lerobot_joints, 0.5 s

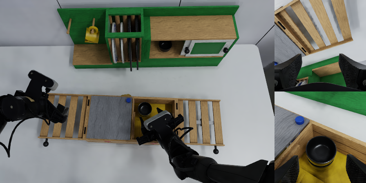R joints 51 105 -32 37 -41 -18, 309 -54 83, 76 36 -55, 43 -90 1, 61. L joints -4 89 -56 -15 42 37, 340 247 161, 32 -19 -93, 51 86 0, 70. Camera 137 -3 799, 35 -1 -94, -5 -100 0
{"right_j1.pos": 50.7, "right_j2.pos": 105.5, "right_j3.pos": -31.6, "right_j4.pos": 37.3, "right_j5.pos": -41.0, "right_j6.pos": -18.3, "right_grip.pos": 61, "left_j1.pos": -4.3, "left_j2.pos": 89.0, "left_j3.pos": -56.1, "left_j4.pos": -15.3, "left_j5.pos": 42.0, "left_j6.pos": 36.6, "left_grip.pos": 70}

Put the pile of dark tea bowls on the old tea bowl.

{"right_j1.pos": 49.5, "right_j2.pos": 110.3, "right_j3.pos": -33.6, "right_j4.pos": 33.5, "right_j5.pos": -43.2, "right_j6.pos": -15.2, "right_grip.pos": 62, "left_j1.pos": -4.3, "left_j2.pos": 89.0, "left_j3.pos": -56.1, "left_j4.pos": -15.3, "left_j5.pos": 42.0, "left_j6.pos": 36.6, "left_grip.pos": 70}
